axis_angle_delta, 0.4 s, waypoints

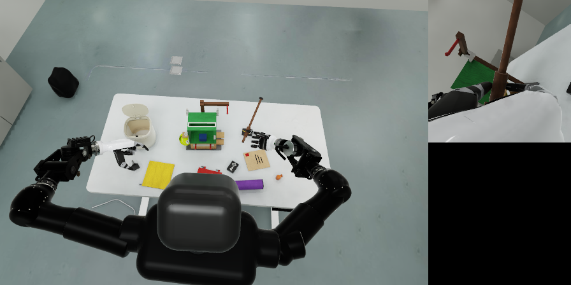R 523 -176 86, 51 86 7, 46 -20 -86, 16, tips -25 136 200, -33 172 214, -39 127 163, -60 130 156, -82 134 150. L 322 289 157, -45 -68 -58, 87 -49 -10, 91, tips 26 92 187, 23 213 189, 37 127 148, 58 132 141, 79 136 135. Camera -81 -48 1099, 47 2 -88, 4 -100 -1

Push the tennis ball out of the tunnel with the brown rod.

right position: -0.5 2.2 1.9; rotation: 0.76 0.42 -0.49 25.8; gripper: 0.0; thumb: 0.0 0.0 0.0; index: 0.0 0.0 0.0
